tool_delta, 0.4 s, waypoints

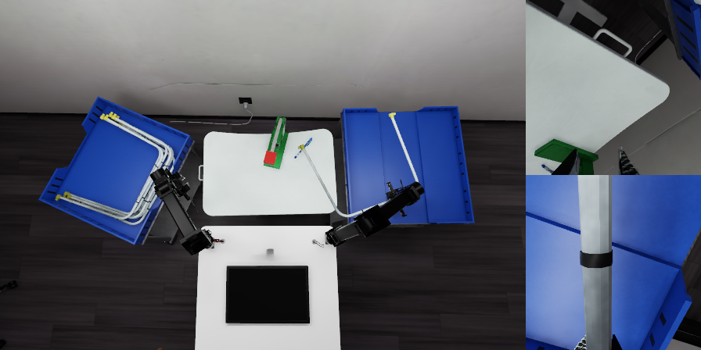R 604 1577 186, 9 100 4, 35 1 -94, 13. L -392 1461 265, 16 92 35, -60 -19 78, 25. Camera 1712, -2 98 20, 100 2 0

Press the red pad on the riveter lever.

R441442487501498488487 L387457496496494527496
